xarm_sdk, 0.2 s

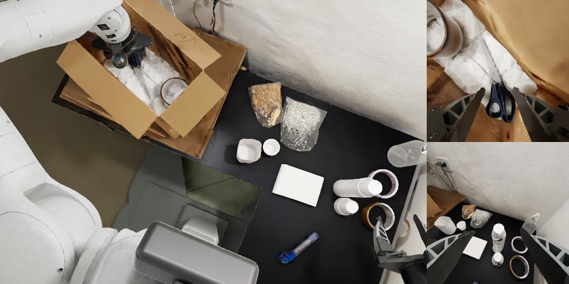R 254 -386 343, 75 29 -59, 37 -93 1, 82. L 401 361 212, -4 -3 -100, -46 89 -1, 52. Camera 146 9 1102, 15 6 -99, 39 -92 0
right.set_servo_cartesian([254.3, -385.6, 343.2, 178.7, -53.8, 23.0])
right.set_gripper_position(843)
left.set_servo_cartesian([400.9, 361.1, 212.3, -179.6, -2.8, -152.5])
left.set_gripper_position(539)

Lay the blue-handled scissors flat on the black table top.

right.set_servo_cartesian([254.2, -385.4, 343.2, 178.8, -53.9, 22.9])
right.set_gripper_position(850)
left.set_servo_cartesian([400.7, 361.1, 198.3, -179.8, -2.8, -152.5])
left.set_gripper_position(544)
